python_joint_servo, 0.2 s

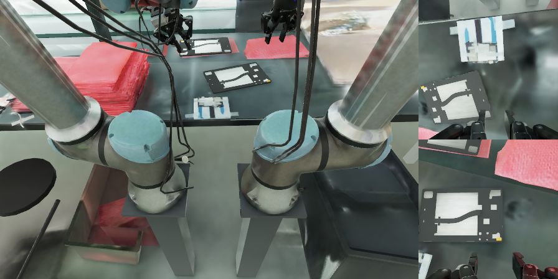R joints -83 -85 -118 -58 94 -190, 471 -209 186, 14 9 -99, 30 -95 -4, 49. L joints 75 -102 129 -133 -105 -18, 433 101 182, 20 -31 -93, 2 95 -31, 29. Camera -343 -10 565, 68 3 -74, 2 -100 -2
right.servo_j([-1.452, -1.477, -2.066, -1.015, 1.644, -3.323])
right.gripper.move(0.049)
left.servo_j([1.311, -1.780, 2.245, -2.319, -1.825, -0.309])
left.gripper.move(0.029)

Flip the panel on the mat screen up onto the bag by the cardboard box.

right.servo_j([-1.485, -1.788, -1.982, -0.935, 1.687, -3.507])
right.gripper.move(0.036)
left.servo_j([1.320, -1.458, 2.275, -2.592, -1.992, -0.334])
left.gripper.move(0.000)
